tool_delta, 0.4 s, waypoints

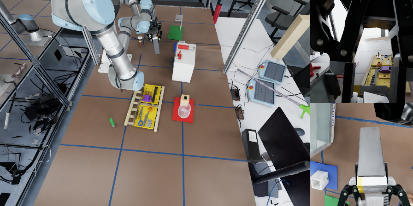R 7 732 1208, 18 89 43, -98 21 -2, 36. L 17 791 1171, 13 32 -94, -99 14 -9, 43. Camera 1014, 1 82 57, 100 -1 0

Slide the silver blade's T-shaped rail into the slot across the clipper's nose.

R507500458499501500464 L498500500500500500460
